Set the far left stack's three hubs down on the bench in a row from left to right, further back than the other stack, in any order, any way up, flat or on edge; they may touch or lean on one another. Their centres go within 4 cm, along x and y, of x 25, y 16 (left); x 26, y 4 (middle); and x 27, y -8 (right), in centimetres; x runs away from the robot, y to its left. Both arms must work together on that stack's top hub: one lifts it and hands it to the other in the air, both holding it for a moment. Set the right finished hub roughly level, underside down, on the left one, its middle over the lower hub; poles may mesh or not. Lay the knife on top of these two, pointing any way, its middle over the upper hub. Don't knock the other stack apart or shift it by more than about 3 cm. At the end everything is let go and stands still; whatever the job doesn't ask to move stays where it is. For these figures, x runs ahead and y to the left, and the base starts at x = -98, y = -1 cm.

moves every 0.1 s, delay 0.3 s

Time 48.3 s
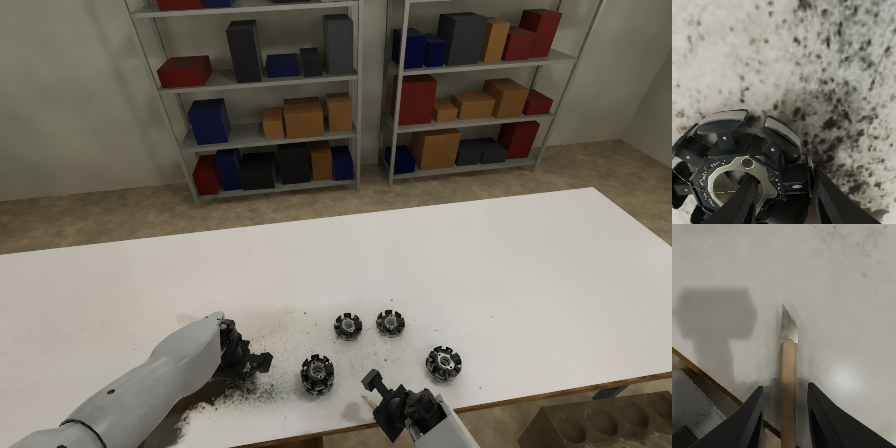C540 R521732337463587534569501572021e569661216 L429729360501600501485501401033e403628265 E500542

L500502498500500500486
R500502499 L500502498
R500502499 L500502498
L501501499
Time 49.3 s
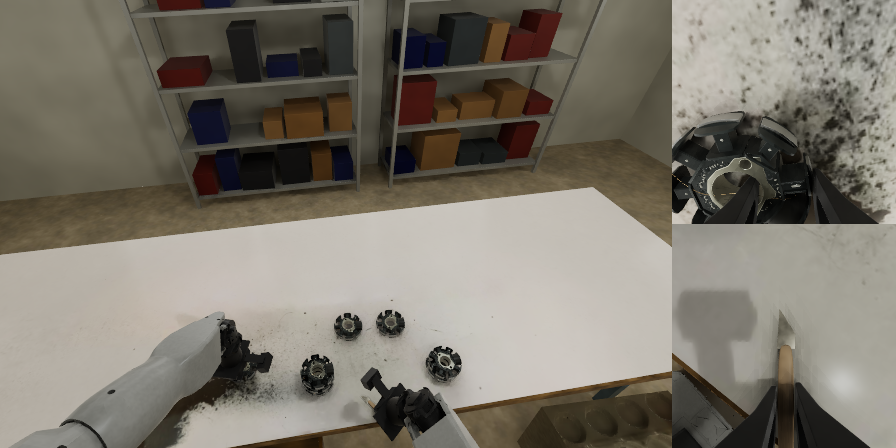C540 R521732338463586535569501572012e567661216 L429729360500600501485501401033e403628265 E500542

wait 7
R500492500 L500492499
R500483500 L501483499
R500466501 L515475509
R502454503 L526471522501498500490
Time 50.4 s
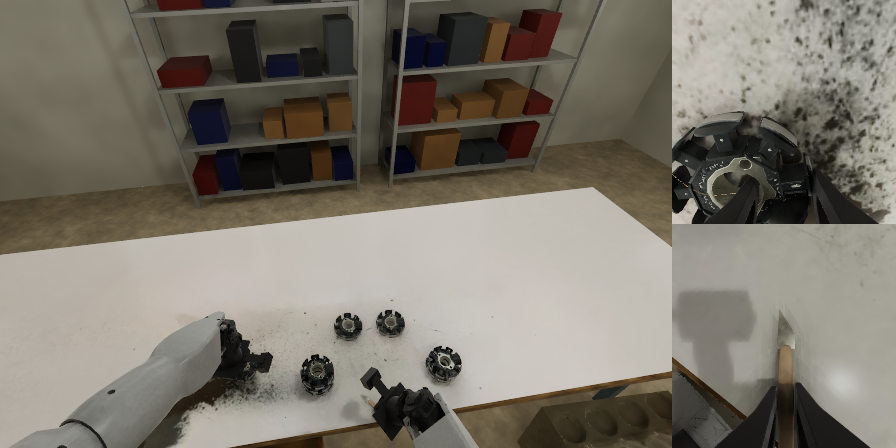C540 R521732338463586535570501572012e568661216 L429729360500600501485501401033e403628265 E500542

R517456513 L539471538504496500490
R531464520e515500509 L552474544505496499490
R544479525e516499515 L554482541503497498490
R547484531503502498490 L549487536502497498490
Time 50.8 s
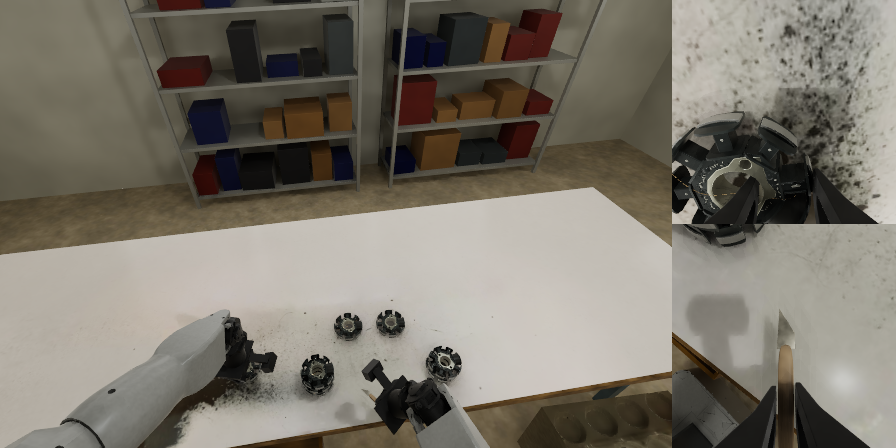C540 R522718338462586534569502572012e571660216 L435724361498600499488499401033e406628267 E500542

R540489528 L541490533503496499490
R538494526 L539490532503496500490
R536496524 L535491531503496500490
R537495524e510497519 L533491530502496500490
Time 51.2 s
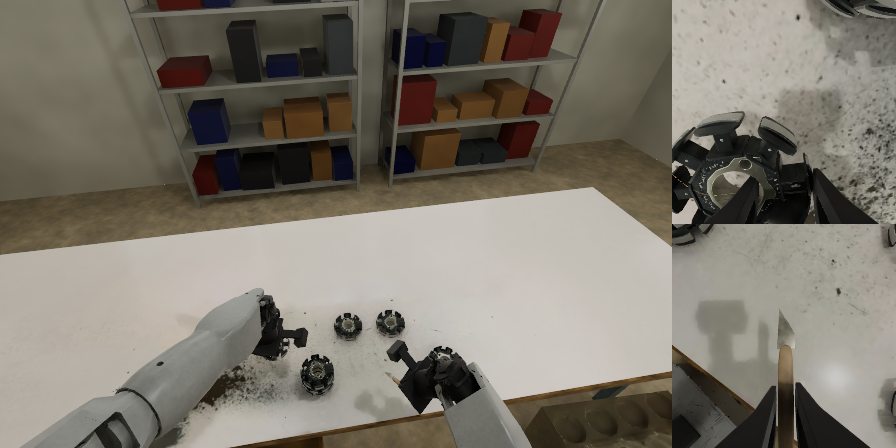C540 R539713347464587535570501571012e577660221 L455721373500600502493502400033e419629277 E500542

R532495522e506497517 L533492528502497499490
R529497521 L532493526502498499490
R523498518 L527497523
R524497518 L523500521
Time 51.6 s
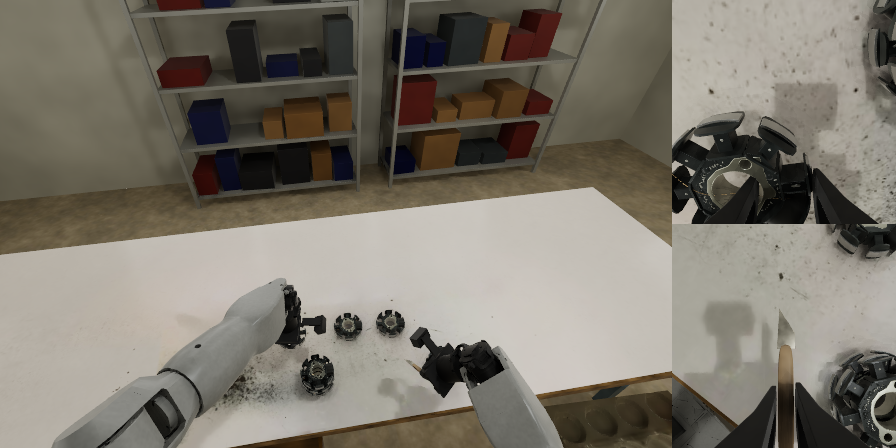C540 R555714355465587535571500570012e583659228 L466722382499600504498504400033e432629284 E500542

R524498517 L516504516
R521500515 L512505513
R515503512 L506505509
R511505510e497499509 L503505507
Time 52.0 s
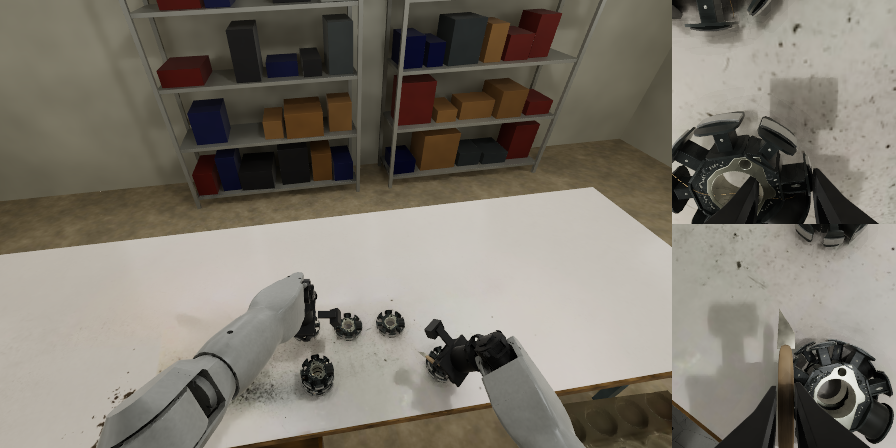C540 R563715360464587535570501571012e585658233 L474725388499600505499505400033e444628289 E500542

R506506507e494500506 L501502507
R502506505 L501499507
R494504503 L500498505
R494503502 L500497504
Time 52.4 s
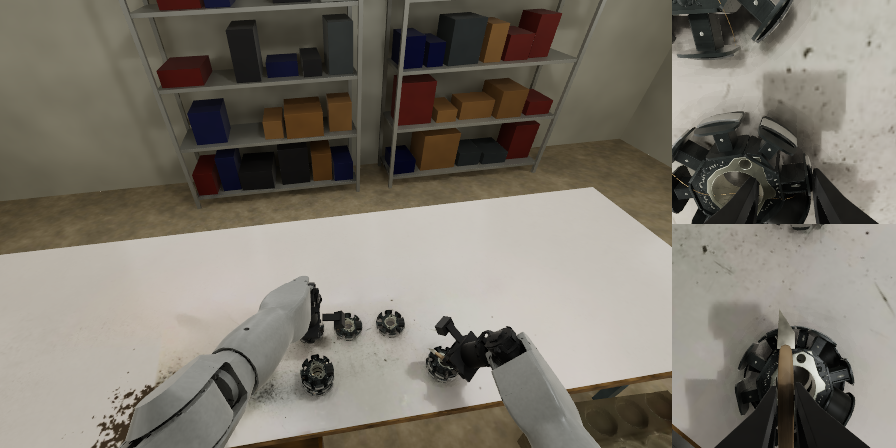C540 R570718363465587535571500571012e587657236 L476729389499600505499505400033e451628291 E500542

R496499503 L500496504501499500514
R497499502 L500496504501499500514
R497498502 L500496504501500499512
R497499501 L500497502
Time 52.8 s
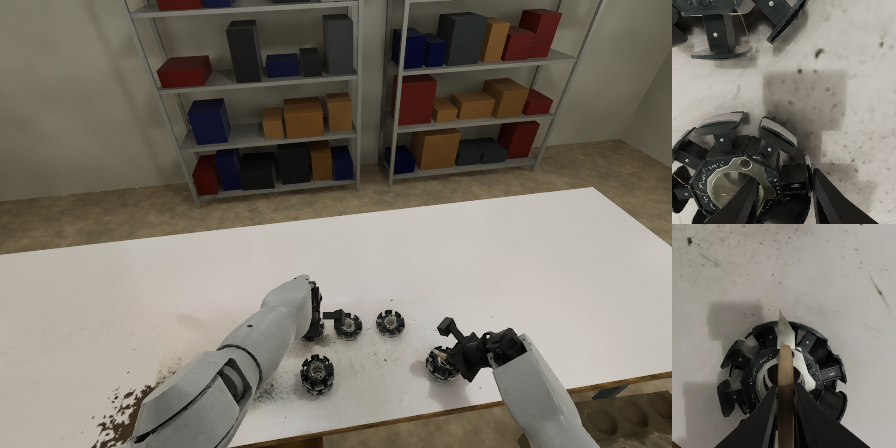C540 R570720364465587535570500571012e586657237 L476729390499600506499506400034e452627292 E500542

R496499501 L500497502
R497499501 L500498501
R497499501
R497499500500499500515
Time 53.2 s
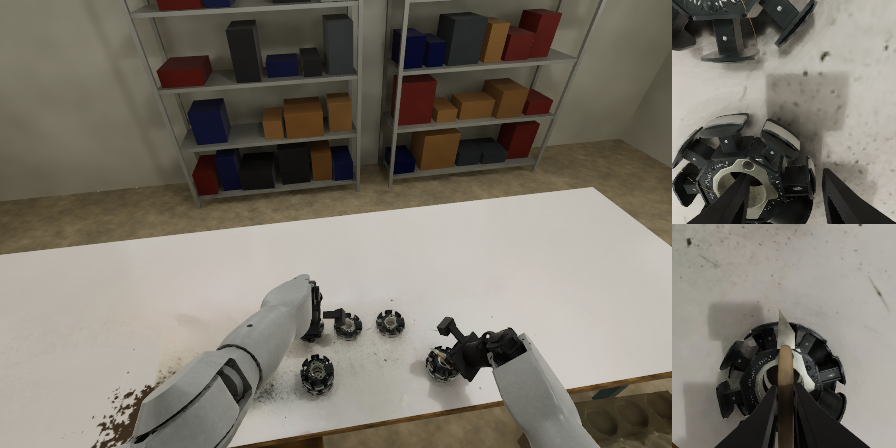C540 R569720364465587535571500571012e586657237 L476729390500600507499507400045e452627292 E500542

R498499500500499500515
R499499500500500500513
R502499501
hold
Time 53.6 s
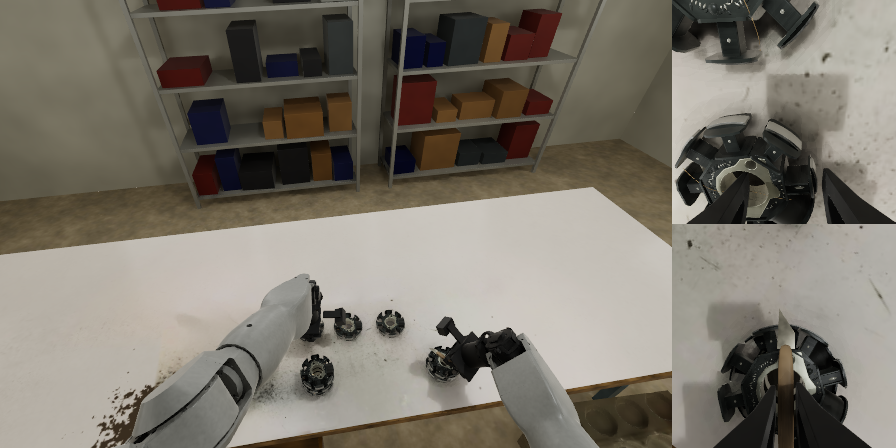C540 R568720364464587535570500571024e586657237 L476729390500600507499507400045e452627292 E500542

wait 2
L500493500
L500487500
R500493500 L496476500
R500486500 L492469499
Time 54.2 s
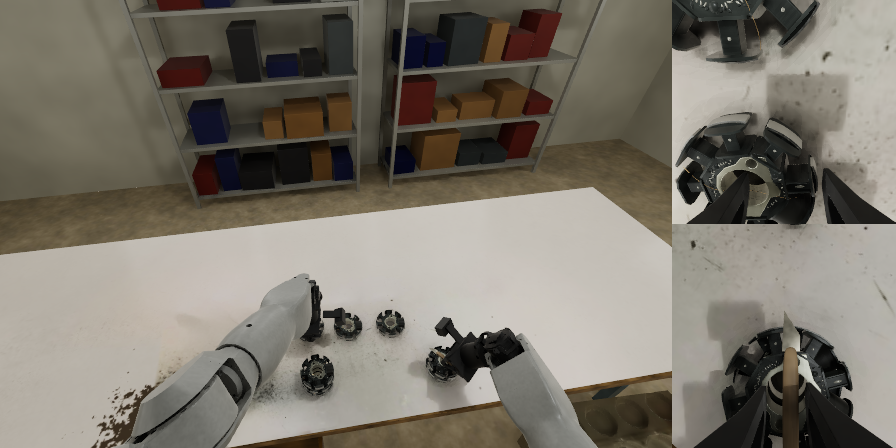C540 R568720364464587535570500571025e585657237 L477728390500600507499507400045e450627291 E500542

R503474500 L482469496
R506466499 L474472495
R517467497 L473483493
R525473493 L477492494
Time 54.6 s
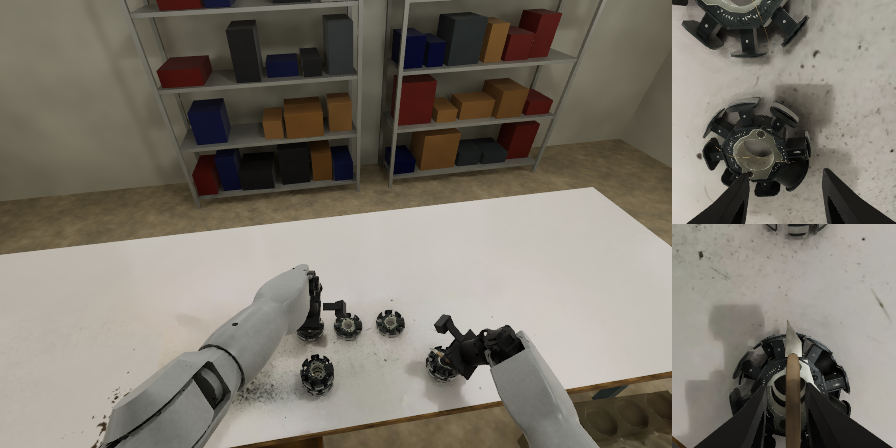C540 R567715364463586535570501572025e587657237 L476716390501600507499507400045e441627290 E500542

R526483492 L488499495
R523491493e507500492 L498501496
R511497495e500501495 L504501498
R502500497 L504502498
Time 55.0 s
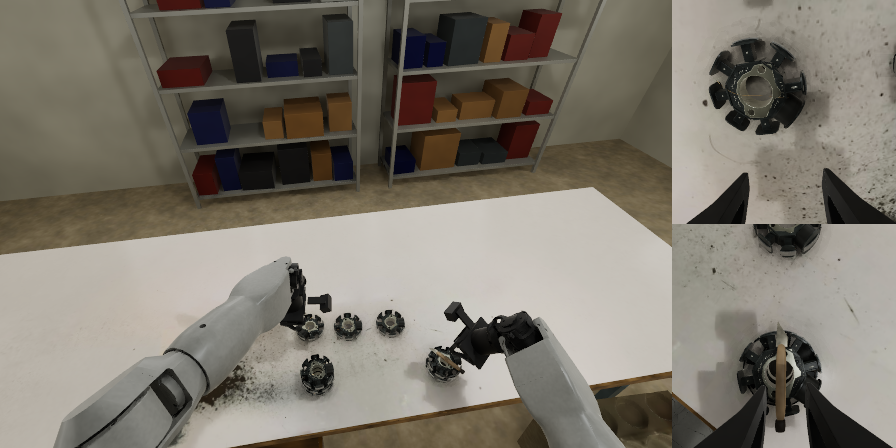C540 R574703363464586536570500572025e591656236 L466711389499600507500507400045e431626287 E500542

R495501498 L502502498
R497501498 L502502499
R498501499 L502502499
hold
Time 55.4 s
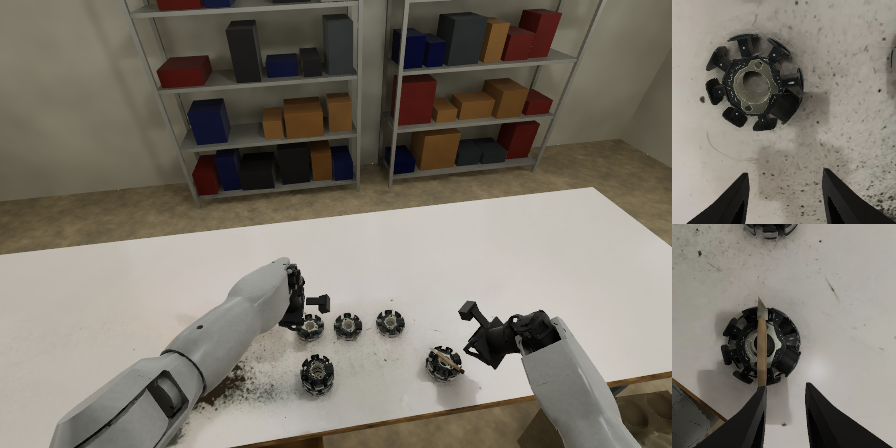C540 R578702362465587536571499571025e593656235 L466711388500600507499507400045e430626287 E500542

hold
hold
hold
hold
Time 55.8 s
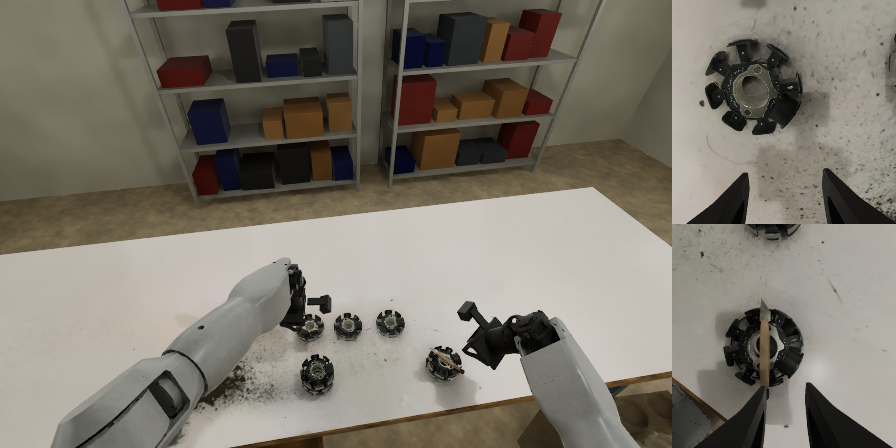C540 R578702362465587536571500571025e593656234 L467711388500600507499507400045e430626287 E500542

hold
hold
hold
hold
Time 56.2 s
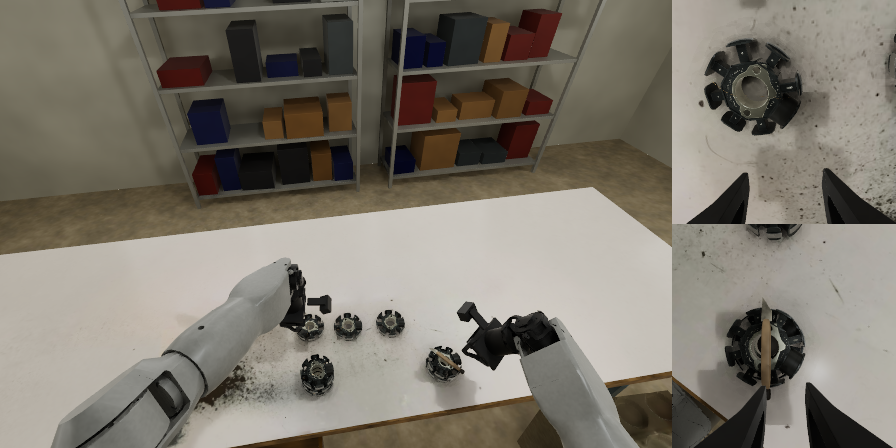C540 R578702362465587535570500571025e593656234 L467711388500600507499507400045e430626287 E500542

hold
hold
hold
hold
